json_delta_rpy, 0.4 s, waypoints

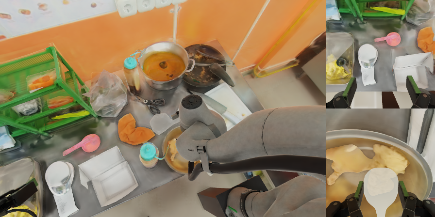R 336 -192 58, -21 -4 -98, 10 -99 2, 67. L 352 367 385, 48 0 -88, 2 -100 2, 90. Camera 215 3 878, 38 -16 -91, -38 -92 0

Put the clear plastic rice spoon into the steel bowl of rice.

{"right": {"position": {"x": 1.4, "y": 9.0, "z": -5.3}, "rotation": {"roll": 1.4, "pitch": 0.5, "yaw": -0.6}, "grip": 0.30}}
